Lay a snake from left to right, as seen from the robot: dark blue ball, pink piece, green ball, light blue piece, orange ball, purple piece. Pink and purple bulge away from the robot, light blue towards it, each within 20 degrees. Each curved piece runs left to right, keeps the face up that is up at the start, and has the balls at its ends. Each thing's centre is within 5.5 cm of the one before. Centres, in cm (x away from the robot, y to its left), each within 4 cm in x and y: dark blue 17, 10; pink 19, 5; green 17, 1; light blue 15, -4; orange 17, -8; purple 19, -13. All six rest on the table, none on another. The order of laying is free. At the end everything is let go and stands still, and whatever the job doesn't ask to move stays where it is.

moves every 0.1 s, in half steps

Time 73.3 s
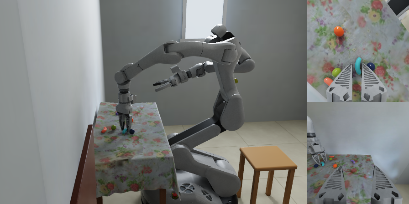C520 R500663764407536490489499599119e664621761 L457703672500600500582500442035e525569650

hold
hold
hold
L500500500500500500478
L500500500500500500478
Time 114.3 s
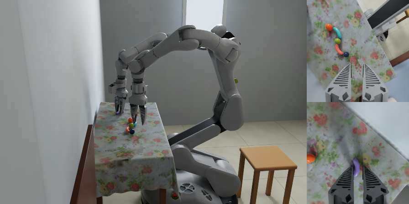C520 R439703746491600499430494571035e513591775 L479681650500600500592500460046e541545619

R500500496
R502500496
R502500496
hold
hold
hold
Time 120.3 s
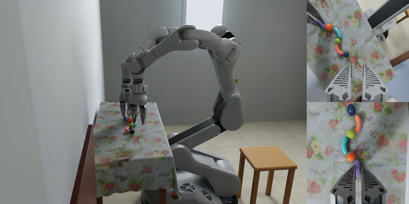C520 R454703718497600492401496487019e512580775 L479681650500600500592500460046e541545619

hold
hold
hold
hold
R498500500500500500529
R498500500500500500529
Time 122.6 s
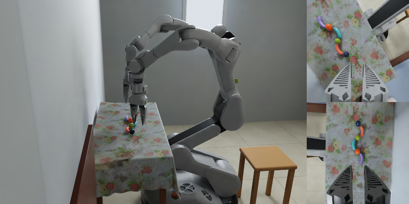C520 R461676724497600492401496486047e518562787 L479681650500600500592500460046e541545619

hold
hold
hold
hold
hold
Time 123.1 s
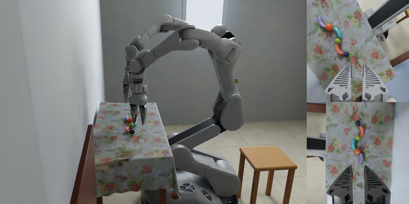C520 R461676725497600492401496486047e518562787 L479681650500600500592500460046e541545619

hold
hold
hold
hold
hold
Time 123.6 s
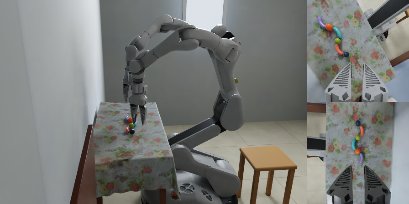C520 R461676725497600492401496486047e518562787 L479681650500600500592500460046e541545619

done
